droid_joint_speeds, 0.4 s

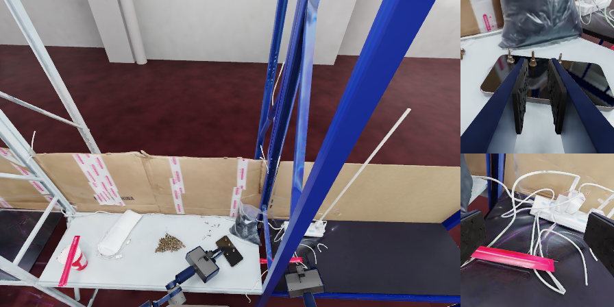R joints -138 69 119 -144 33 34 -15, 388 -400 127, 93 -1 -37, 10 -96 27, 86. L joints -84 -90 148 -97 27 29 -25, 445 -31 56, 64 -67 -38, -72 -70 3, 16. Camera -43 -56 1281, 70 -1 -71, 1 -100 2

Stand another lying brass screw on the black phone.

[0.00, 0.00, 0.00, 0.00, 0.00, 0.00, 0.00, 0.00, -0.63, 0.03, 0.10, -0.12, -0.83, 1.12, 0.11, 0.83]
